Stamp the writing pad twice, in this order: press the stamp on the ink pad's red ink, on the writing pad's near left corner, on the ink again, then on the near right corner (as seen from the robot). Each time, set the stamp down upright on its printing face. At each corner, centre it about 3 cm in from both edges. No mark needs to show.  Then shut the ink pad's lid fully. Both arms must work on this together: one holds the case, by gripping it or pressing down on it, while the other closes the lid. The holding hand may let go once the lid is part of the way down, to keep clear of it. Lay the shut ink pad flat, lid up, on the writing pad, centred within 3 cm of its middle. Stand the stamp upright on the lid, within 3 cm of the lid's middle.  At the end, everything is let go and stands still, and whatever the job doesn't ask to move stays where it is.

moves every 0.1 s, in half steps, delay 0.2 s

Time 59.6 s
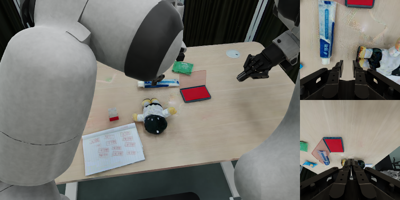C548 R587651414429569485521500402001e580535343 L503659420483599500525504403022e485537321

R463548535 L569478552494504483500
R461550531501498494499 L571478556494506483494
R460550529501500494499 L575476559495506481494
R456552528 L584474564493506481494
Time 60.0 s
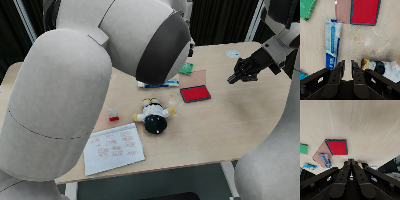C548 R580658418429569485521500402001e578539347 L513660426486599501524504403015e488543325

R464542523 L571472554493504481500
R463540517 L571472556493506481491
R466536513 L569470556495504481491
R468532514 L567468554495506481491
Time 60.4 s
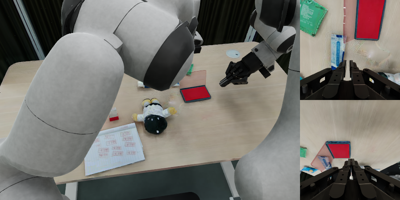C548 R574665420429569485521500402001e576542350 L522661433489599502523504403009e491549329

R470528510 L562466549494504483500
R475524507 L554464544494504483500
R479520505 L547464539494504483500
R483518504 L540462534492502485499
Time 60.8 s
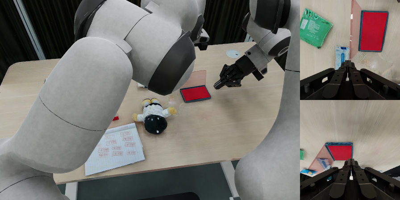C548 R569669421429569484521499402001e575544352 L530662439492600502522504403001e493556333

R486514502 L534460529492502485499
R486514500 L531460526492502485499
R486512498 L529458526494502485499
R486512498503500494499 L527458524494500485499
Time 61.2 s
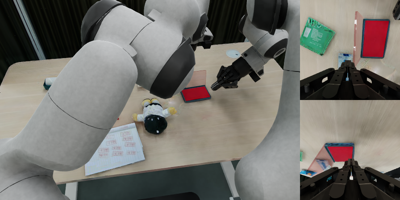C548 R567671421429569484521499402001e574545353 L535662442493600502521504402001e494560336

R486512498503500494499 L527458522494500485499
R488510498503500494499 L524456519494500485499
R492508499503500494499 L518456517494500485499
R494506499503500494499 L512456512494500485499
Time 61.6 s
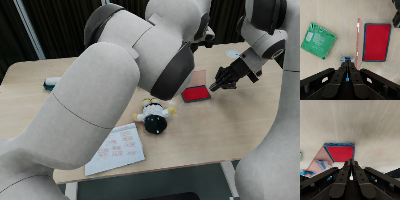C548 R566672421429569484521499402001e573545353 L537663444494600503520504402001e494563337

R496506499503502494499 L511456510492498487499
R496506499503502494499 L509454509492498487499
R496506499503502494499 L511454510494500487499
R496502499 L507458511496500487499
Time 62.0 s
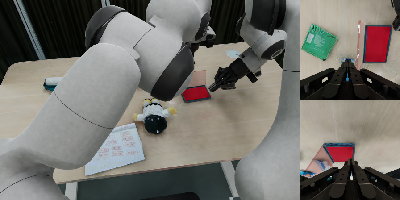C548 R565672421429569484521499402001e573545353 L538662444495600502520503402001e494564338

R496498497 L503470505495502491499
R498494498 L501484496497504495499
R500492498 L501492492
R502490498 L501498490
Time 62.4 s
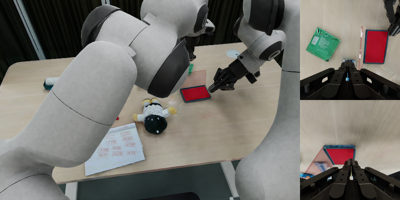C548 R565674421431571485521499402001e572545353 L539658447500600501522501402001e492564340

R502490498 L501498490
R502492498 L499498492
R502494498 L495498493
L495498493
